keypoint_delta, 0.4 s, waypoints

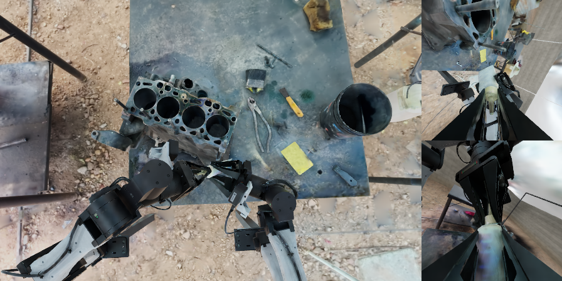R 4 635 28, -94 -12 33, 34 -56 76, 35. L -19 612 23, 74 61 28, 50 -78 38, 20. Camera 981, 0 99 17, 100 0 0

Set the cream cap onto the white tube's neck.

R498500499504494505496506490 L500502499501513474501487530
